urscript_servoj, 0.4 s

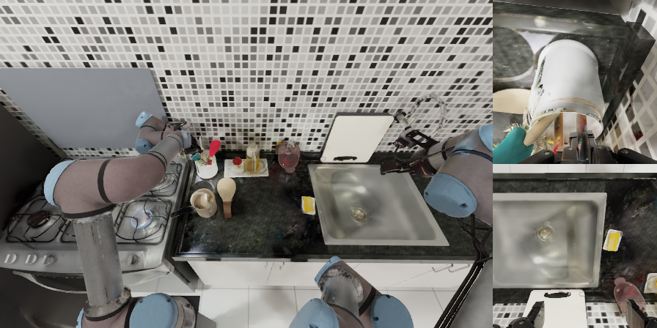R joints 45 -126 111 -95 -71 -41, 373 -397 451, 45 0 -89, 0 100 1, 87. L joints 93 -50 80 -122 -134 87, 725 321 164, 8 -70 -71, 99 10 1, 12. Camera -49 71 1006, 63 1 -78, 1 -100 0
servoj([0.7822, -2.1967, 1.9457, -1.6516, -1.2469, -0.7212]) # right
rq_move(1) # right
servoj([1.6317, -0.8755, 1.3916, -2.1380, -2.3403, 1.5189]) # left
rq_move(219) # left

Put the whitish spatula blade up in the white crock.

servoj([1.6321, -0.8695, 1.3926, -2.1421, -2.3409, 1.5183]) # left
rq_move(255) # left
